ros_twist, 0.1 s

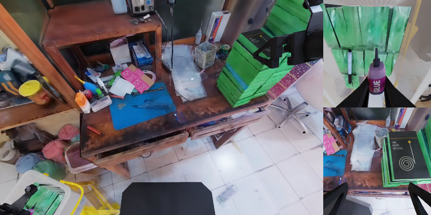R 554 -277 326, 69 22 -68, 30 -96 -1, 99. L 145 546 -95, -12 11 -99, -33 -94 -7, 21. Base. Camera 218 27 581, 53 1 -85, 0 -100 -1

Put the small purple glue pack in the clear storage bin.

right_twist: {linear: {x: 0.000, y: 0.000, z: 0.000}, angular: {x: 0.00, y: 0.00, z: 0.00}}
right_gripper: {position: 0.099}
left_twist: {linear: {x: 0.028, y: -0.005, z: -0.137}, angular: {x: 0.00, y: -0.05, z: 0.08}}
left_gripper: {position: 0.012}
cmd_vel: {linear: {x: 0.000, y: 0.000}, angular: {z: 0.00}}
